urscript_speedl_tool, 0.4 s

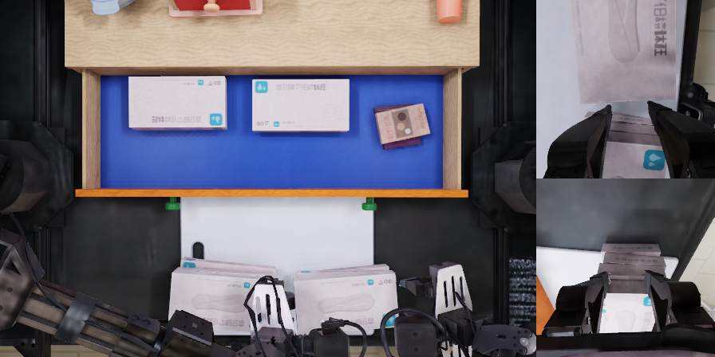R 225 663 -201, -35 94 -2, 10 1 -100, 35. L 24 663 -222, 34 94 3, 7 1 -100, 35. Camera 755, -1 100 -1, 100 1 0

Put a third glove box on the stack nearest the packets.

speedl(in_tool([-0.043, -0.002, 0.006, 0.00, -0.07, 0.03]), a=5) # right
rq_move(109) # right
speedl(in_tool([0.036, -0.031, 0.010, 0.02, 0.03, -0.04]), a=5) # left
rq_move(109) # left
